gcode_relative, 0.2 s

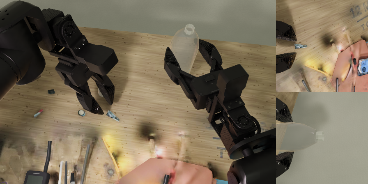R 627 -154 128, 92 34 -18, 34 -94 0, 66. L 513 26 34, -32 -39 -87, -79 62 1, 27. Camera 157 1 866, 43 -6 -90, -2 -100 6

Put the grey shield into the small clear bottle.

T1 G91 G1 X0.0 Y0.0 Z0.0 A0.0 B0.0 C0.0 S52.0
T2 G91 G1 X-0.6 Y-1.5 Z-4.1 A0.0 B0.0 C0.0 S26.4
